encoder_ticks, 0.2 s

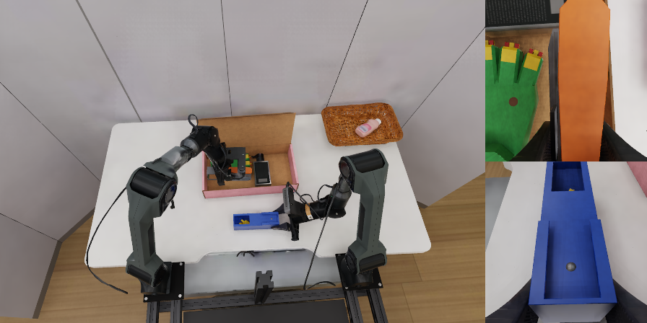R joints 13 122 -21 -70 -56 -8, 172 -79 29, 1 83 -56, 100 -1 0, 45. L joints -26 118 -83 -18 61 73, 325 75 110, -11 -24 -96, -99 3 11, 31. Camera -147 23 1051, 48 0 -88, -4 -100 -2
2193,3433,1809,1251,1408,1954,45,1748,3385,1107,1844,2747,2879,31

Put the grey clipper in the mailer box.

2193,3433,1809,1251,1408,1954,0,1756,3384,1156,1834,2698,2894,0
